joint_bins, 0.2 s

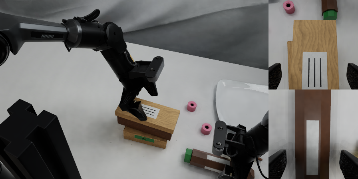R joints 4 101 -41 24 37 -105, 254 -224 32, 1 25 -97, 100 0 1, 71. L joints -22 108 -75 -35 53 83, 302 12 136, -2 -51 -86, -100 5 -1, 86. Camera -100 -86 616, 66 23 -72, 32 -95 0

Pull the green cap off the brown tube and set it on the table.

128 128 128 128 127 128 163 128 128 128 128 128 128 222
